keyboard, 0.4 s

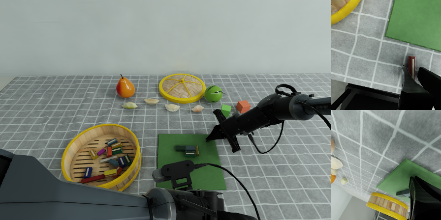R 153 488 379, -60 79 9, 31 34 -89, 0. L 35 490 164, -8 94 33, 97 0 24, 22. Camera 507, 0 68 73, 100 0 0

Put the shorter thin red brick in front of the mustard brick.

L> w1 x5
